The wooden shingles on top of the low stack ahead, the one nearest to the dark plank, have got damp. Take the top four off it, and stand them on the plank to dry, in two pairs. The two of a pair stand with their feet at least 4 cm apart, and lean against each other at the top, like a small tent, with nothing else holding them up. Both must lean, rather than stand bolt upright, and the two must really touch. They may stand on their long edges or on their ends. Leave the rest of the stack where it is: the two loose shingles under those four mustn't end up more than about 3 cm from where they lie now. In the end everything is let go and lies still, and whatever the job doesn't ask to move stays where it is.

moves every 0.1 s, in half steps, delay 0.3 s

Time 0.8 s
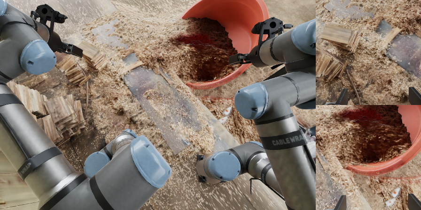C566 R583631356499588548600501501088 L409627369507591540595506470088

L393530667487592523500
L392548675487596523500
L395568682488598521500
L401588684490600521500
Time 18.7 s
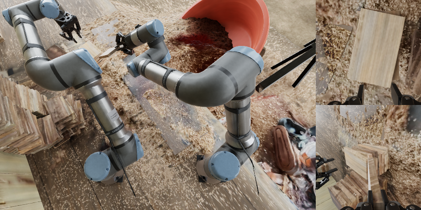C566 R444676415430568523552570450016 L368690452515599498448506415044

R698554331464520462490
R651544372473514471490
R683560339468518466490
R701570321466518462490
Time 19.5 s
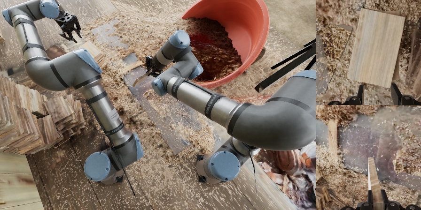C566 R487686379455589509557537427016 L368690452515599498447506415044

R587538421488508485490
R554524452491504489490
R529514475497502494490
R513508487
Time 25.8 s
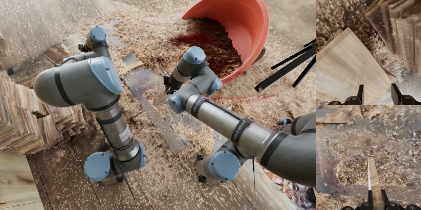C566 R510696358469595501556519419016 L386698432446576537416451479044

L517488470498530534500
L520486468498532536500
L517488472498526532500
L517488470500528534500
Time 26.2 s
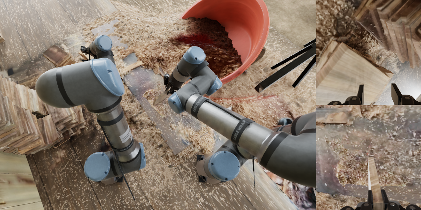C566 R510696358469595501556519419016 L388697429442569542420441487044

L517490470500528534500
L515492472499526530500
L517492472499526530500
L517494472499526530500
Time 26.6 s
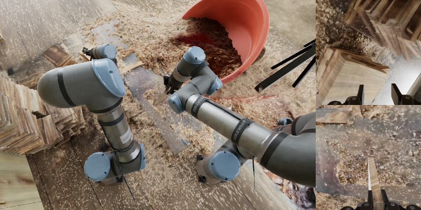C566 R510696358469595501556519419016 L390696425438561549429430497044

L517494474499526530500
L515494477499522524500
L515490477499524526500
L515484477499526530500
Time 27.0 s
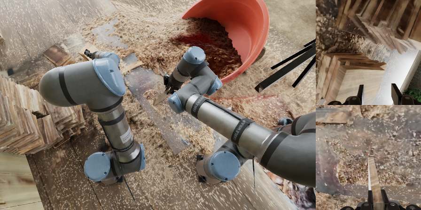C566 R510696358469595501556519419016 L392695422436554556438422505044

L515480475498528534500
L515476473500530536500
L515474472500532538500
L515472472500532538500
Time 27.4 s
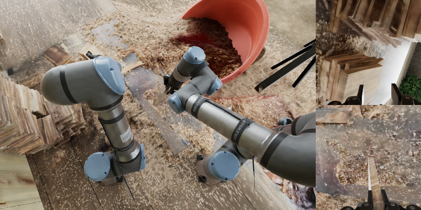C566 R510696358469595501556519419016 L394694419437547562448415511044

L513478477499524530500
L508484485500516520500
L503490490499510512500
L501496494499504506500
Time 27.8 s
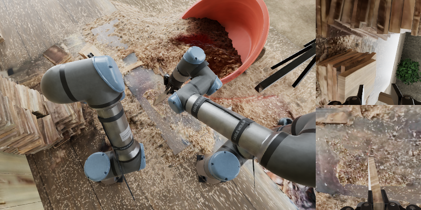C566 R510696358469595501556519419016 L396691416439537570464408517044

hold
hold
hold
hold
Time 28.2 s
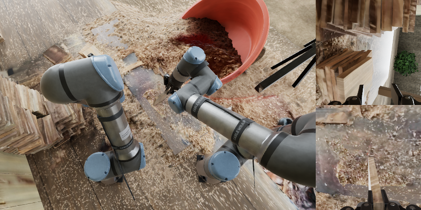C566 R510696358469595501556519419016 L397690414441534573471406519044

hold
L500512500
L502524498
L504534498
L506542497
L508546497
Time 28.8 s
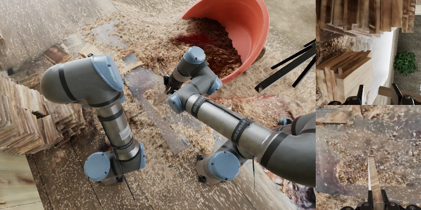C566 R510696358469595501556519419016 L397690414440533573471406520044

L508548497
L509548495
L509548495
L508538497
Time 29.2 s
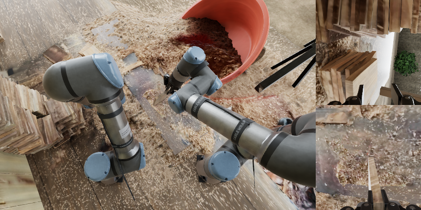C566 R510696358469595501556519419016 L397695414440533573471406519044

L506534499
L504532500
L499528506
L495524511
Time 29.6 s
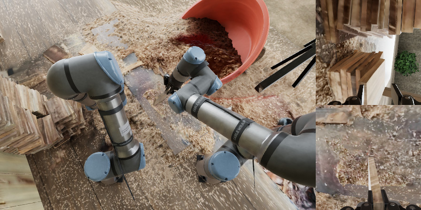C566 R510696358469595501556519419016 L398701413440533573471406520044

L488520521
L481518528
L481514526
L479512530
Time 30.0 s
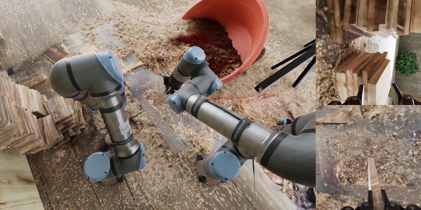C566 R510696358469595501556519419016 L398704413440534573471406520044

L476514532
L481512528
L485508523
L490506515
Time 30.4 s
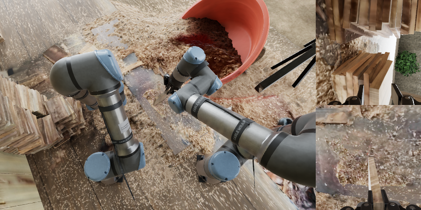C566 R510696358469595501556519419016 L395706416440533573471406519044

L495502509500502500460
L497498506500502500460
L500496504500502500460
L500494502
